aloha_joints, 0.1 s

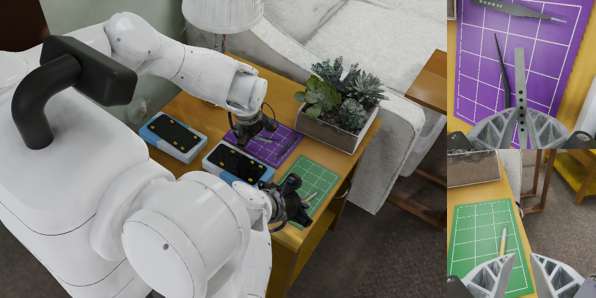R joints -97 -66 55 -109 46 23 -55, 432 -165 106, 75 -16 -64, -21 -98 0, 22. L joints 14 -83 35 -46 -54 41 -18, 586 89 52, 35 9 -93, -90 -23 -36, 8. Camera -199 -396 1089, 51 38 -77, 60 -80 0
[0.252, -1.444, 0.614, -0.810, -0.946, 0.709, -0.322, 0.07, -1.692, -1.147, 0.954, -1.910, 0.802, 0.397, -0.959, 0.20]

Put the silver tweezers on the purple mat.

[0.296, -1.484, 0.618, -0.727, -0.945, 0.697, -0.328, 0.00, -1.692, -1.147, 0.954, -1.910, 0.802, 0.397, -0.959, 0.22]
